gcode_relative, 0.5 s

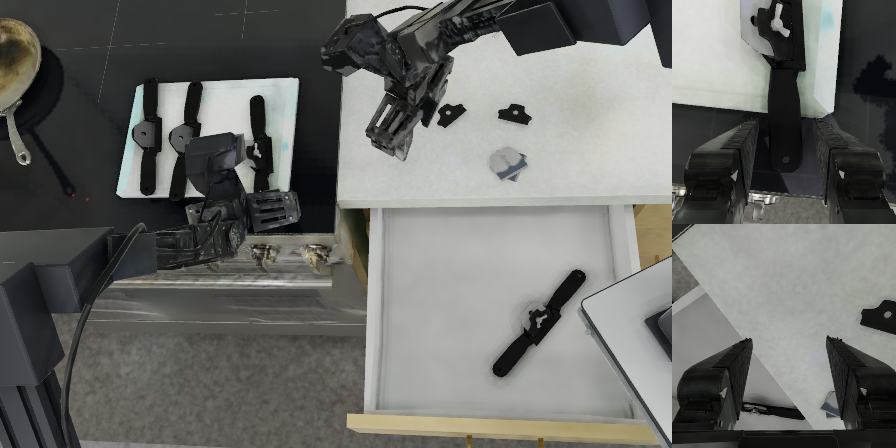R 394 -161 71, 3 7 -100, 51 -86 -5, 57. L 437 67 21, 55 -27 -79, -37 -93 6, 40. Camera 2 3 850, 39 -2 -92, -42 -90 -16

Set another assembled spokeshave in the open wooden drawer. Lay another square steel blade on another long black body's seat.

T1 G91 G1 X-31.9 Y-52.5 Z-8.9 A-2.1 B1.1 C-13.0 S58.0
T2 G91 G1 X3.4 Y-0.9 Z3.8 A5.2 B11.7 C1.0 S41.3
